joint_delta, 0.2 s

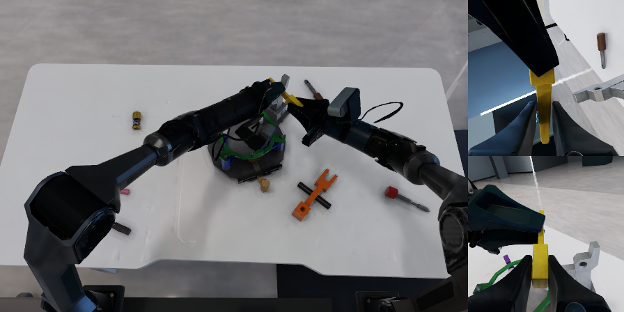R joints 4 102 -49 -66 -55 50, 405 -112 193, 57 80 -20, 77 -60 -20, 13. L joints -35 112 -74 45 -24 69, 430 -68 209, 59 -76 -27, 6 38 -92, 16. Camera 2 1 852, 40 2 -92, 2 -100 -1

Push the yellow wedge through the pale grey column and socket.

R500500500500500500487 L500500498510506490515
